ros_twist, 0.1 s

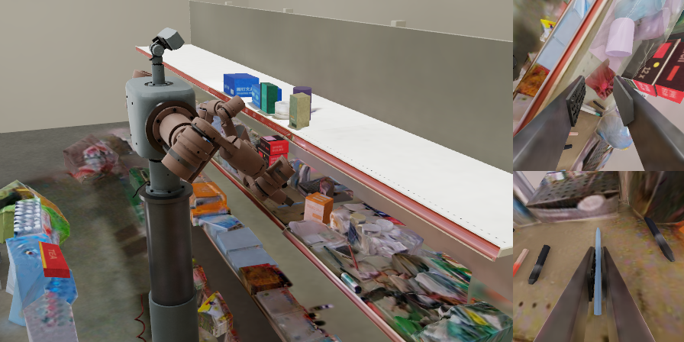R 501 63 26, 76 13 -64, 5 -99 -14, 5. L 428 348 95, 44 37 -82, 63 52 58, 35. Camera -335 -1656 852, 35 87 -34, 93 -37 0

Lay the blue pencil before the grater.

right_twist: {linear: {x: -0.005, y: 0.012, z: 0.003}, angular: {x: 0.00, y: 0.00, z: 0.00}}
right_gripper: {position: 0.022}
left_twist: {linear: {x: 0.000, y: 0.000, z: 0.000}, angular: {x: 0.00, y: 0.00, z: 0.00}}
left_gripper: {position: 0.035}
